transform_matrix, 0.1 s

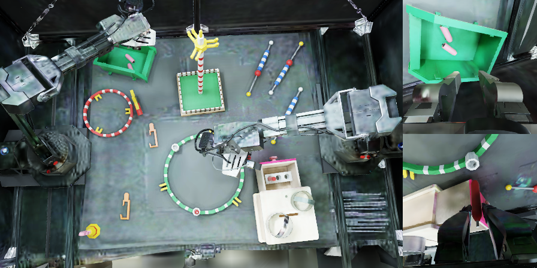R -42 -130 118, -14 -42 -90, 94 -33 0, 12. L 331 244 132, 27 40 -87, -1 91 42, 25. Camera -165 19 1052, 21 -1 -98, -4 -100 0
right matrix: 0.299 0.944 -0.142 -0.042 0.846 -0.331 -0.417 -0.130 -0.441 0.004 -0.898 0.118; gripper: 0.012
left matrix: -0.963 -0.012 0.269 0.331 0.102 0.909 0.404 0.244 -0.250 0.416 -0.874 0.132; gripper: 0.025

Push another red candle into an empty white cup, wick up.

right matrix: 0.308 0.940 -0.147 -0.038 0.853 -0.341 -0.394 -0.121 -0.421 -0.004 -0.907 0.099; gripper: 0.000
left matrix: -0.963 -0.013 0.268 0.331 0.101 0.909 0.404 0.244 -0.249 0.416 -0.874 0.132; gripper: 0.026
